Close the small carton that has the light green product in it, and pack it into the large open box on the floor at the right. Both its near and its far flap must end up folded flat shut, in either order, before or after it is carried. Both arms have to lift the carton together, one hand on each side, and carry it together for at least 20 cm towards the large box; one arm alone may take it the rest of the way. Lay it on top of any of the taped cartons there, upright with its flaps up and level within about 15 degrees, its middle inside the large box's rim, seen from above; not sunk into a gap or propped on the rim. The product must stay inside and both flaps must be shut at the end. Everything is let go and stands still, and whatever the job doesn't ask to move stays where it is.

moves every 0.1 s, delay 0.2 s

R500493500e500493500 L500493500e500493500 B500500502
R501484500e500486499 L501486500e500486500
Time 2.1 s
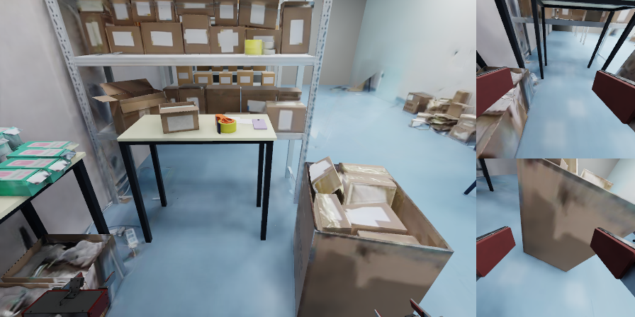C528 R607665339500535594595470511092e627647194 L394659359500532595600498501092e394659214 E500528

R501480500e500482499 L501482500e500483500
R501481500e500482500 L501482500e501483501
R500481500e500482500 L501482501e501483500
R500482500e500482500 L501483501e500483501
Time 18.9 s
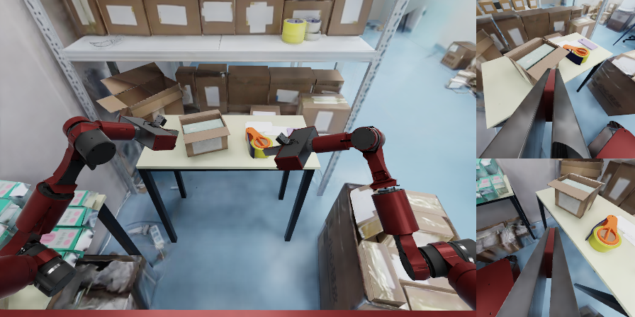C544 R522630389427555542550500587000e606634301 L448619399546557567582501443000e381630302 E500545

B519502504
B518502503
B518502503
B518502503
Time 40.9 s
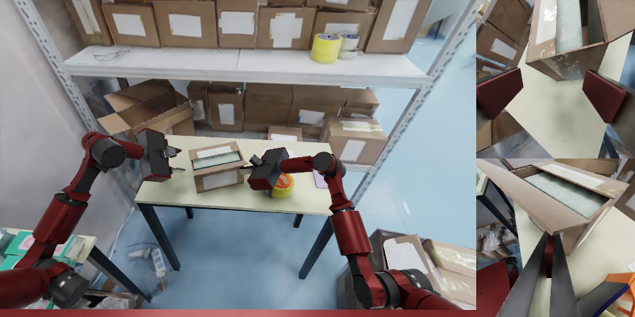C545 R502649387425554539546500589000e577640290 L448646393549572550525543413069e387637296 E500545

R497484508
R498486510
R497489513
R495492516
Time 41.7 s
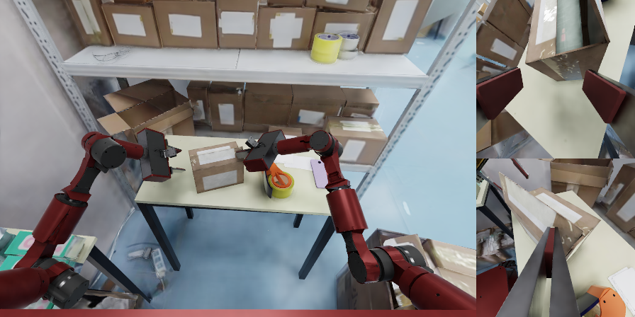C545 R498640397426555539546500589000e575632299 L448646393549572550525543413069e387637296 E500545

R497507509
R498508507
R499505504
hold
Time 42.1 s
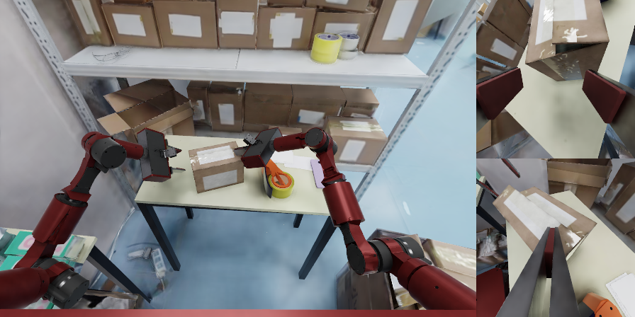C545 R497643402426554539546500589000e574629302 L448646393549572550525543413069e387637296 E500545

hold
hold
hold
R500501500
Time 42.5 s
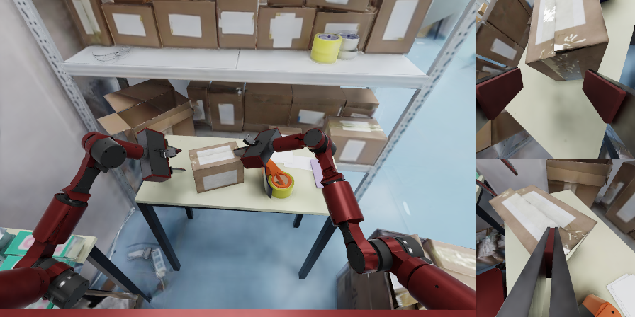C545 R497643402426554539546500589000e574629302 L448646393549572550525543413069e387637296 E500545

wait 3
R500507500
R500508500
R500505500
hold
hold
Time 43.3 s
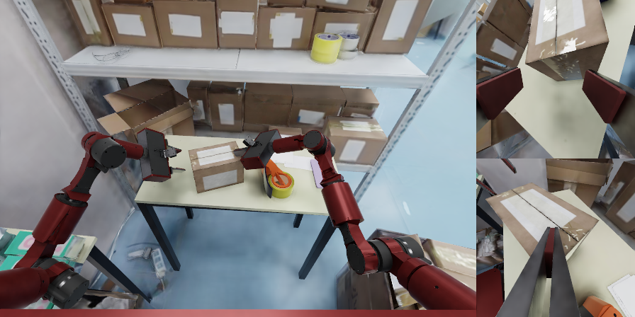C545 R497645402425554539546500589000e574629302 L448646393549572550525543413069e387637296 E500545

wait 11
R507494504505495497514 L501501500
R514487507510489494510 L502503501500499500500
R517485510513485491509 L502506502
R518485512516483490507 L503507502
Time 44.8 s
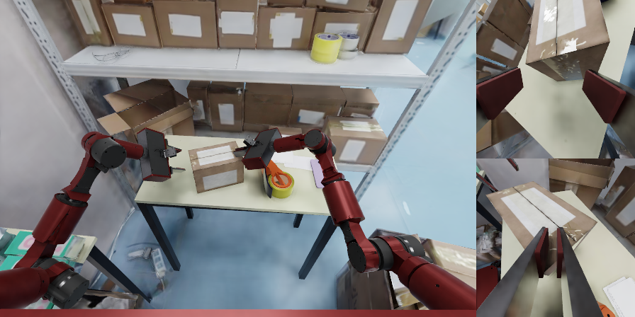C545 R499643403425554537538491592011e576627305 L448647394548571550526543414069e388637296 E500545

R515496513518482489521 L504509501
R511509514518481488519 L503512501
R508515512516482489523 L503513501
R506519509515484491519 L503513501
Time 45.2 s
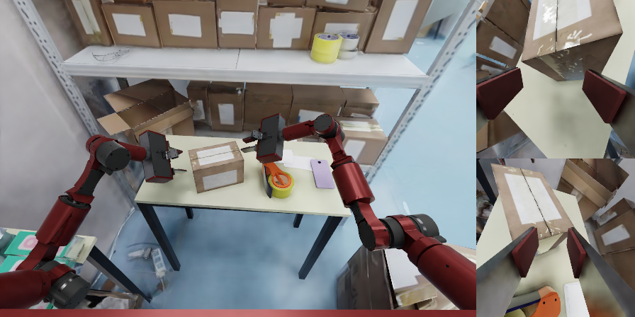C545 R505642408425559530507461592038e582619313 L449651395548571551527543414069e389638295 E500545

R501520505511488493507 L504511501
R497519502507492495500 L505510501
R493519501506493496506 L505509501
R491520500505494497505 L504509501
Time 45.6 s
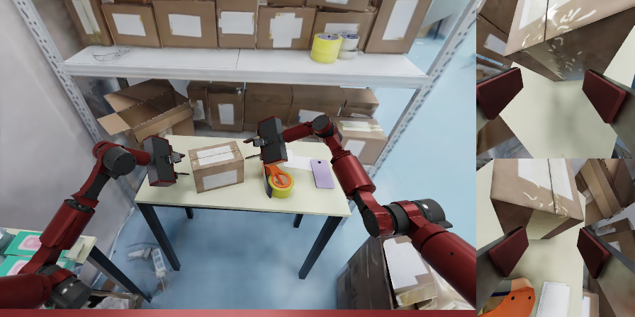C545 R507651411426562527484446582060e583614317 L450656395548571551527543414069e390640293 E500545

R492517500504496498505 L503507501
R493513500503497498500 L503505500
R496506500 L502503500
hold
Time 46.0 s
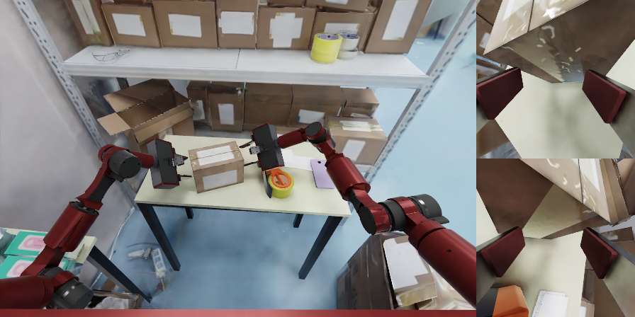C545 R504659411427563526476441577068e581613317 L452659396548571551527543414069e391641293 E500545

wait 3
R498500499 L501499501
L501499501
hold
hold
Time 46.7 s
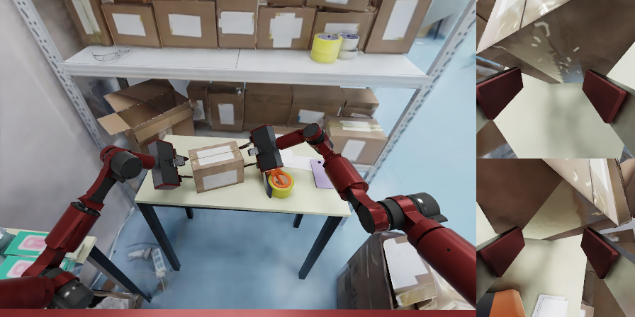C545 R503659411427563525475441577068e580612318 L452659396548572550527543414069e391641292 E500545

R495499499 L507500501
R493499498 L508500502
R496500499 L504500502
R497500498 L503499500
R498499498 L502499500
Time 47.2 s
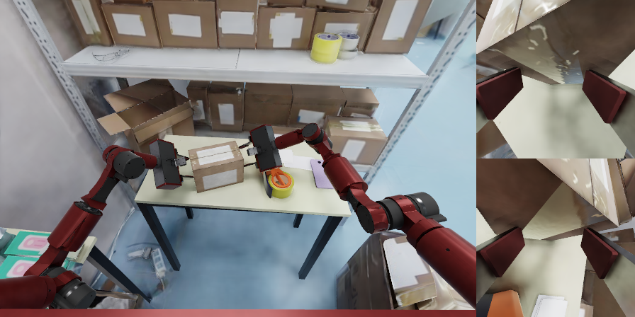C545 R503659412428564527476441577068e579612318 L453660397547572551527543414069e392641293 E500545

R498499499 L502499500
R498499499 L502499499
R499499499 L502500499
R498499499 L502499500
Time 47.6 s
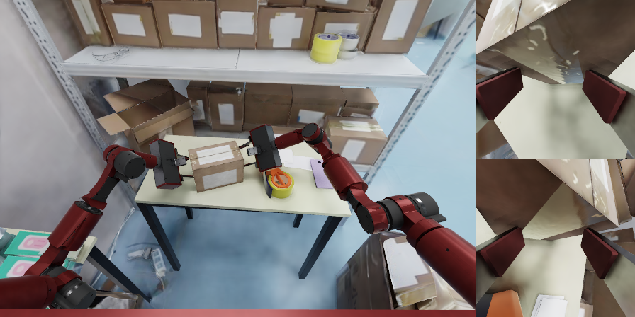C545 R503659412428564527476441577068e579612318 L453660397547572551527543414069e393640293 E500545

R498500498 L502499500
R498499498 L502499500
R498499499 L502499500
R498500499 L503499499
R498499498 L502499499
R498499498 L502499500
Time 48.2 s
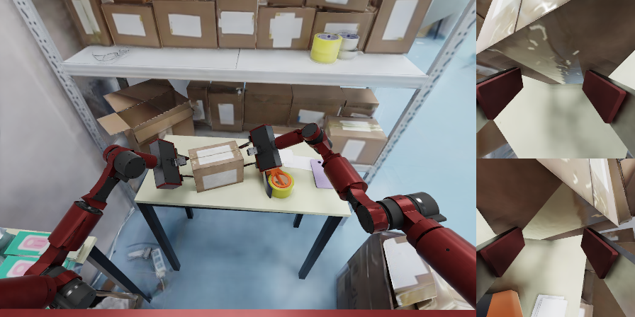C545 R503659412428564527476441577068e579612318 L453660397547572551527543414069e393640293 E500545

R498499499 L502499500
R498499499 L502499500
R498499498 L502499500
R498499498 L502499499
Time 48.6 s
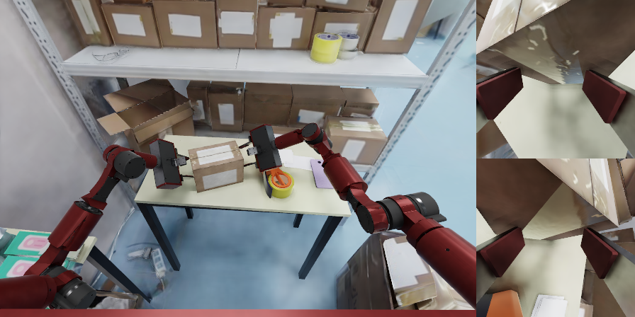C545 R503659412428564527476441577068e579612318 L453660397547572551527543414069e393640293 E500545

R498500499 L502499499
R498500499 L502499500
R498499498 L502499500
R498499498 L503499499
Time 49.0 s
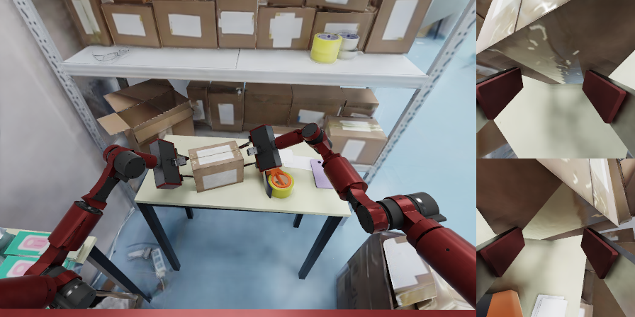C545 R503659412428564527476441577068e579612318 L453660397547572551527543414069e393640293 E500545

R498499499 L503499499
R498499499
R498499498
R499499498
